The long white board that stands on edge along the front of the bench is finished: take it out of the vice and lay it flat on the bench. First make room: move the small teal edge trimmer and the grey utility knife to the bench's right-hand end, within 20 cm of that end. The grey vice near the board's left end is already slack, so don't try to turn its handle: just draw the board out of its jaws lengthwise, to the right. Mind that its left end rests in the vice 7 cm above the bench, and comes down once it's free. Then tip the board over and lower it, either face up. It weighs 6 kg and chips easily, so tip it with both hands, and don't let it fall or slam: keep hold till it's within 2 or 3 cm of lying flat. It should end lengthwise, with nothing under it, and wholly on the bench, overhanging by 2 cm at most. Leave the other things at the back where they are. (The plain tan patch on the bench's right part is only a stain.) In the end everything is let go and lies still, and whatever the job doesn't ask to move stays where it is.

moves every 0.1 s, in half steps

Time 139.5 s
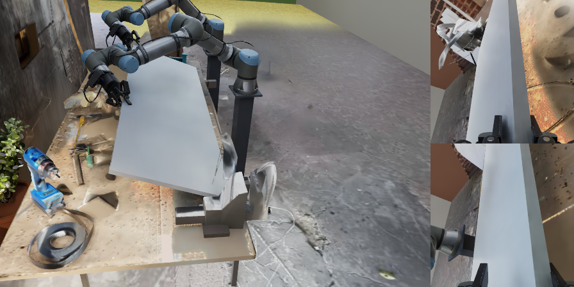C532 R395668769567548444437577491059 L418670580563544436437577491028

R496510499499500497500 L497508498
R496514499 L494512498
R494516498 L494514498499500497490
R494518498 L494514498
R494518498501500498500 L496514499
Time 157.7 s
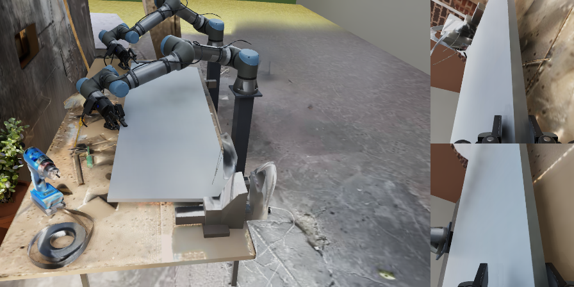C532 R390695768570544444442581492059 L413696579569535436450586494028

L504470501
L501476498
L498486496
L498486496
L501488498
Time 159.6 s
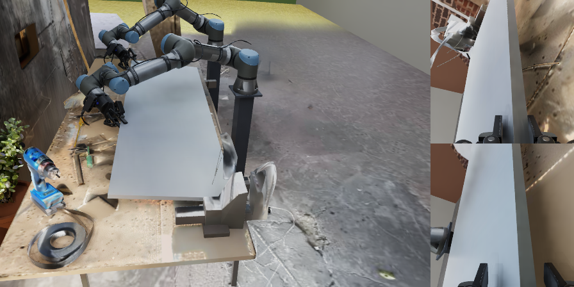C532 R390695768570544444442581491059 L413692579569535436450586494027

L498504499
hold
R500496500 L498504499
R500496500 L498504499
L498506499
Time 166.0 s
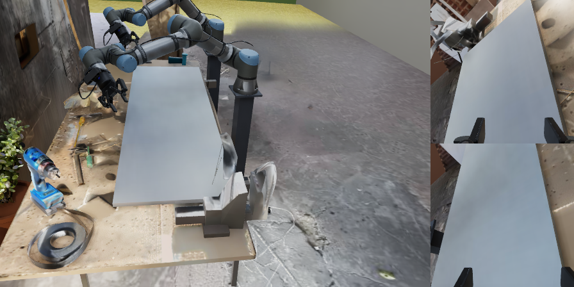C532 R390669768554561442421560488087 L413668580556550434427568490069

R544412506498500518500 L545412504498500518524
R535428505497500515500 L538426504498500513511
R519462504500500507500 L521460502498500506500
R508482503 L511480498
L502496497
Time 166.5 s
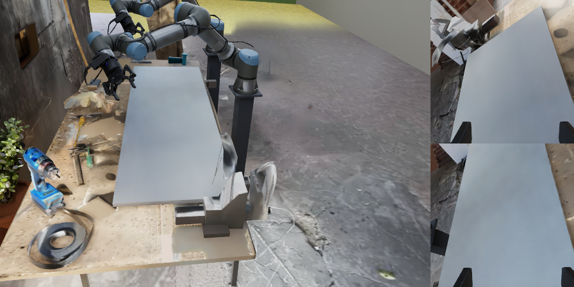C532 R396658768550564441416553488088 L419657581552554434423562490087

L501496498
L501496498
L501496498
L501496498
hold
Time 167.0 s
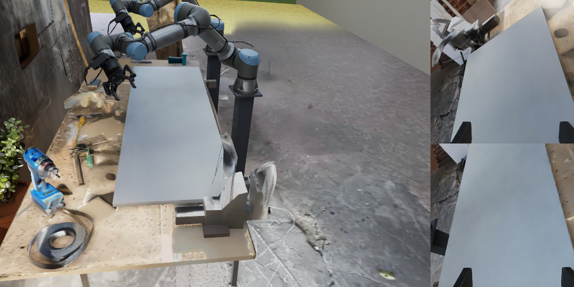C532 R396658768550564441416553488088 L419657580552554434423562490087

hold
hold
hold
hold
hold
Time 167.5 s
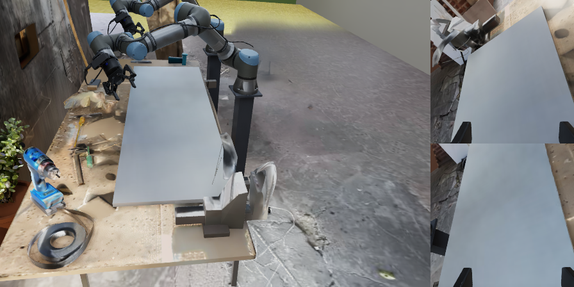C532 R396658768549564441416553488088 L419656580552554434423562490087

hold
hold
hold
hold
hold
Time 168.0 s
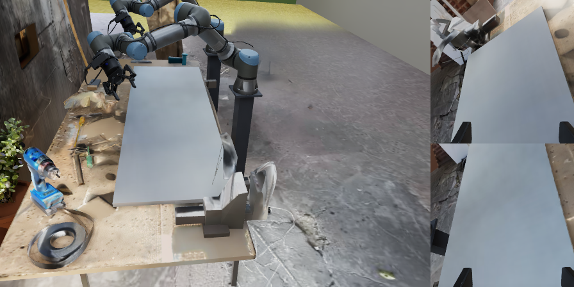C532 R396658768549564441416553488088 L419656580552554434423562490087

done
